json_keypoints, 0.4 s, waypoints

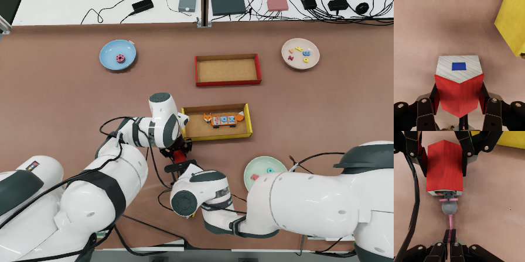R 83 90 26, 30 6 -95, 23 -97 0, 6. L 180 122 34, -35 -10 -93, 24 -97 1, 52. Camera -12 26 938, 33 2 -94, -1 -100 -2
{"right": {"points": [47.4, 82.2, 140.5, 80.0, 102.5, 26.1, 85.8, 77.2, 26.2]}, "left": {"points": [221.9, 133.6, 145.5, 188.4, 87.0, 34.1, 171.1, 156.6, 33.4]}}

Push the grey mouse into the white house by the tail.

{"right": {"points": [56.2, 86.1, 140.7, 89.9, 104.1, 26.5, 94.5, 84.7, 26.5]}, "left": {"points": [216.7, 137.0, 143.6, 176.8, 110.2, 32.6, 169.0, 141.1, 32.5]}}
